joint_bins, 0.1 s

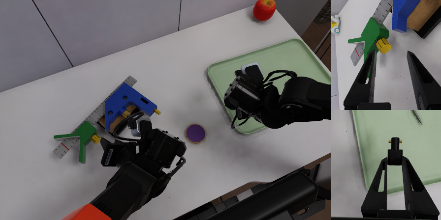R joints 37 93 -61 42 -34 41, 272 -246 95, 50 -32 -81, -22 -95 24, 17. L joints -56 104 -62 24 60 -11, 309 147 104, 79 34 -52, -15 -71 -69, 38. Camera 91 90 687, 38 -17 -91, -40 -92 0

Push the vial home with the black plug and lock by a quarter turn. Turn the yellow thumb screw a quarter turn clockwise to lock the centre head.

137 133 120 136 126 130 3 132 123 129 123 117 139 108
